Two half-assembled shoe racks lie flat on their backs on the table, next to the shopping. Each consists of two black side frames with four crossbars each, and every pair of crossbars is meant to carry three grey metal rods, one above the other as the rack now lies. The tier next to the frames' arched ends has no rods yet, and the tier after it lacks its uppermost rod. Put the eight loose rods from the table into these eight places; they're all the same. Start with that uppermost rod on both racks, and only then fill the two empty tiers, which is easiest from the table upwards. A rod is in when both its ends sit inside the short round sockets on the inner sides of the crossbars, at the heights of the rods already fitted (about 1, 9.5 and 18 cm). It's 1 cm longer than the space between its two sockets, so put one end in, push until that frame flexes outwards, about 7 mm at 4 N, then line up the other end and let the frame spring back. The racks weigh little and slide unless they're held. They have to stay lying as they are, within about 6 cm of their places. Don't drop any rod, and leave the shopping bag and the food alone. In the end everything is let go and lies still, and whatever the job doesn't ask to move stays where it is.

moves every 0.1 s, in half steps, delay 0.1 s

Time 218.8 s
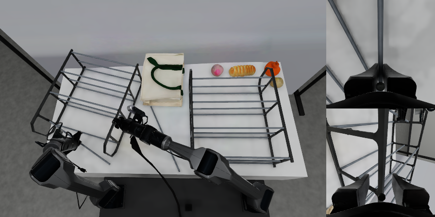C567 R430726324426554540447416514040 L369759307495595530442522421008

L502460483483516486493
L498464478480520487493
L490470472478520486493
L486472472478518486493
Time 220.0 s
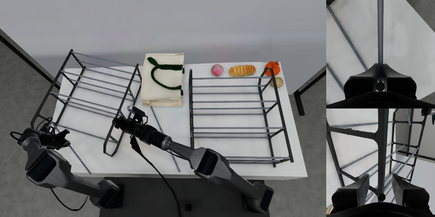C567 R430726324426554540447416514040 L363746302515598511430518431008

L505510491495502497493
L505510491495502497493
L504508493
L505506496
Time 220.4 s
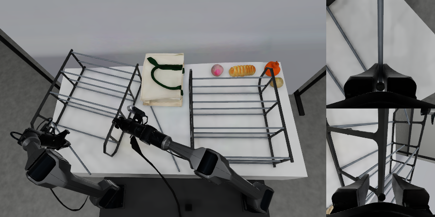C567 R430726324426554540447416514040 L363747301516598509430518431008

L504502497
hold
hold
R485510508503500504500 L499504506502496496493
R472522514503502506500 L500508513503492495493
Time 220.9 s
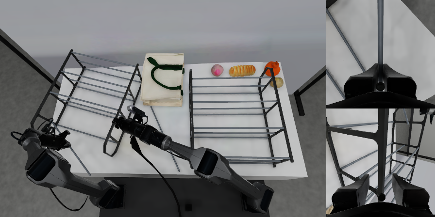C567 R430726324425554540447416514040 L363747301517598508429518431008

R465526518502502508500 L499510518504488493493
R466528516502500508500 L499508522505486491493
R477516508503500506460 L499502518504490493493
R487504502503500504460 L500500512505494496493
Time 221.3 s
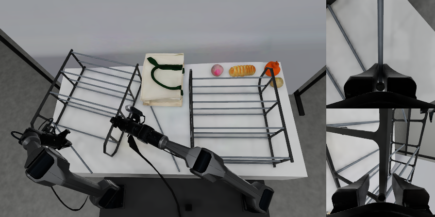C567 R425730327424551541449415514033 L363749303519598509433520429008

R493496501503500504475 L501498507
R496506498502498501487 L499498506
R496506498502498501487 L499498506
R496506498502498501487 L500498504
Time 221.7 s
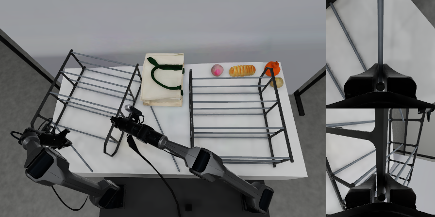C567 R425729327424550541451414514015 L363749303520597511434522428008

R496508498 L500498504
R497510496
R499512497
R500516496
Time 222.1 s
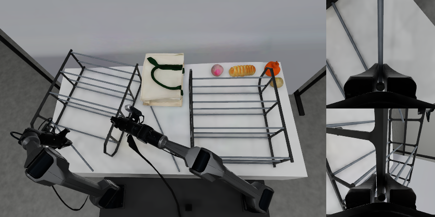C567 R424730327423549541452413514015 L364749304521597511435523428008

R502518496
R502520496
R503520495
R505520496
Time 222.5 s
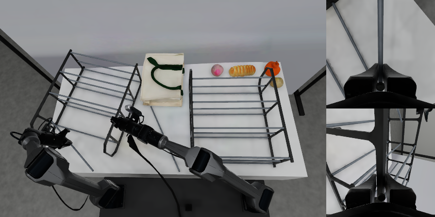C567 R424730328422547541454412513015 L364749304521597512435523428008

R505520496501500494490
R505520496499500493490
R505520496499500493490
R505518496499498493490
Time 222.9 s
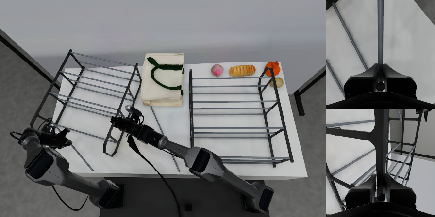C567 R424730328422547542454412513015 L363749304521597512435523428008

R505518496498498495490
R505516496499498493490
R504516497499498493490
R504516497
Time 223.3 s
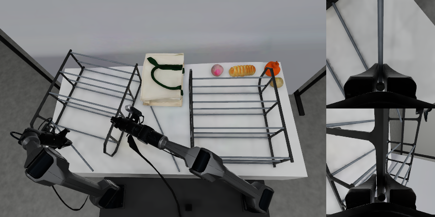C567 R424730328422547542454412513015 L363749304521597512435523428008

R504514497
R504514497
R502512496
R501510498
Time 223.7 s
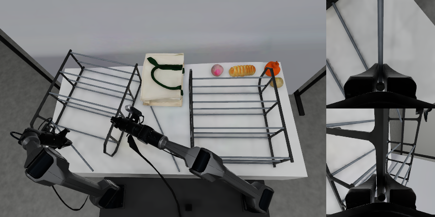C567 R424730327422547541454412513015 L363749304521597512435523428008

R503510499
R503510499
R503510499
R501508498
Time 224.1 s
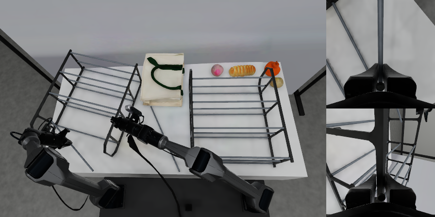C567 R424730327422547541454412513015 L363749304521597512435523428008

R501508498
R503508499
R502508501
R502508501
R500506500
R500506500
R500506500
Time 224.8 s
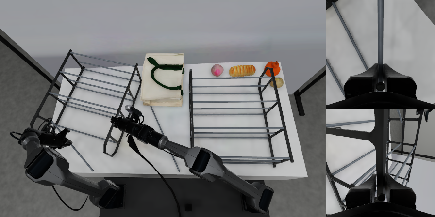C567 R424730327422548541453412513015 L363749304521597512435523428008

R502506501
R502506501
R502506501
R500506500
R501506498
R501504498
R500504500
R502504501 L499500497498496499493
R502504501 L501502494
L497502496501494498493
R500504500 L494502499
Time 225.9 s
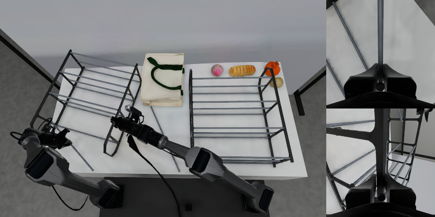C567 R424730327422548541453413513015 L363749303521597512436523427008

R501504498 L494500503
R500504500 L492500507501496498493
R502504501 L493502508
R502504501 L495504509504494497493
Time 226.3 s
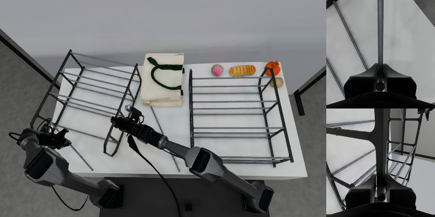C567 R424730327422548541453413513015 L363748303522597512437523426008

R502504501 L496504507504490497493
R501504498 L498506508504486497493
R501504498 L499506506505484498493
R503506499 L499506506505482498493
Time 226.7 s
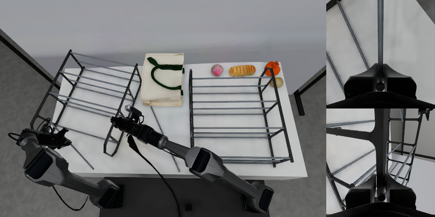C567 R424730327422547541453412513015 L364748304524596514439526425008

R502506501 L499506511506480497493
R502506501 L500504513508480498493
R503506499 L498504520509478496493
R503506499 L497504526511476497493
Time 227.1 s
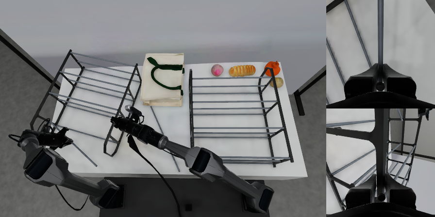C567 R424730327422547541454412513015 L365748306526595519445531422007

R503506499 L494504519507480499493
R501506498 L489504512505484503493
R501506498 L487504507503488504493
R501506498 L486504504503490504493
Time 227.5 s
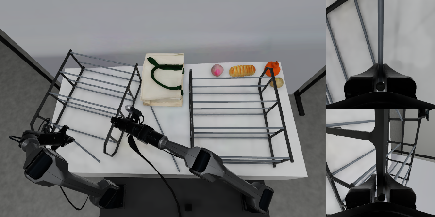C567 R424730327422547541454412513015 L366748308527594523449534421007

R502506501 L486504504503490504493
R502506501 L486504504502490505493
R503506499 L487504502500490504493
R501506498 L487502502501492503493
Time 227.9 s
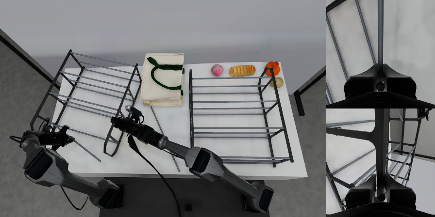C567 R424730327422547541454412513015 L366749309526594524450534420007

R501506498 L491500500499494502493
R502506501 L492500498
R502506501
R503506499
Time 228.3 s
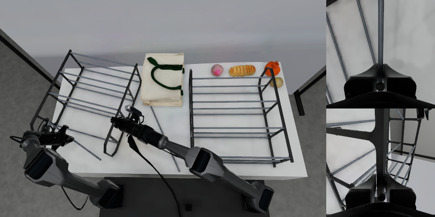C567 R424730327422547541454412512015 L365749309524594525452534419007

R501506498
R503506499 L502500513505494496493
R503506499 L506500526510488494493
R503508499 L509500537514482492493
R503508499 L510502544517478493493
R503508499 L509502546519478494493
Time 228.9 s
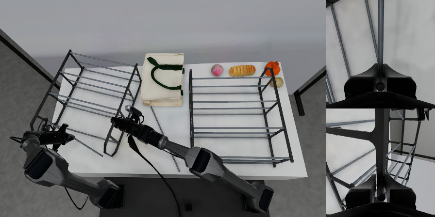C567 R424730327422547541454412512015 L366748313525592531460539417007

R503508499 L507504545519478494493
R503508499 L507504542518480496493
R503508499 L506504540517480498493
R503508499 L504504534514484503493
